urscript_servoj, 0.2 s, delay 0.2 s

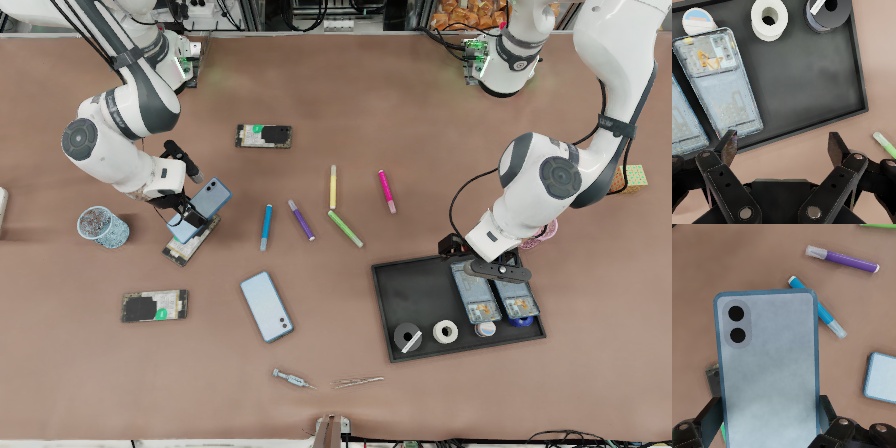R joints -26 12 44 -132 6 144 -122, 505 -323 147, 0 22 -97, 71 69 16, 77. L joints 0 24 -20 -112 2 147 -13, 626 301 155, 12 -19 -98, -10 -98 18, 84. Camera 861 30 1063, -34 -1 -94, -1 100 -1
servoj([-0.4530, 0.2039, 0.7619, -2.3072, 0.1132, 2.5173, -2.1232]) # right
rq_move(23) # right
servoj([0.0076, 0.4160, -0.3570, -1.9477, 0.0394, 2.5580, -0.2223]) # left
rq_move(2) # left

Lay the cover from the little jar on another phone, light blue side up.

servoj([-0.3149, 0.3117, 0.5922, -2.2681, -0.3056, 2.5094, -2.0376]) # right
rq_move(103) # right
servoj([-0.1714, 0.5581, -0.1345, -1.7728, 0.2517, 2.4894, -0.5929]) # left
rq_move(0) # left
